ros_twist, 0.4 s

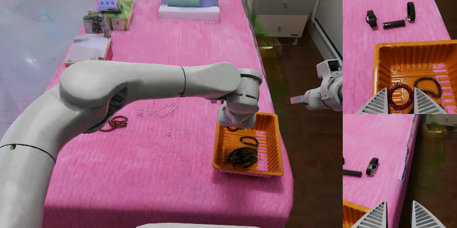R 712 -358 153, 70 12 -71, 18 -98 1, 36. L 627 -136 112, 52 -9 -85, -17 -98 0, 37. Camera -57 21 805, 72 5 -69, 5 -100 -2

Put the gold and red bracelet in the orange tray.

right_twist: {linear: {x: 0.000, y: 0.000, z: 0.000}, angular: {x: 0.00, y: 0.00, z: 0.00}}
right_gripper: {position: 0.038}
left_twist: {linear: {x: 0.015, y: -0.043, z: -0.098}, angular: {x: 0.00, y: -0.01, z: 0.14}}
left_gripper: {position: 0.032}
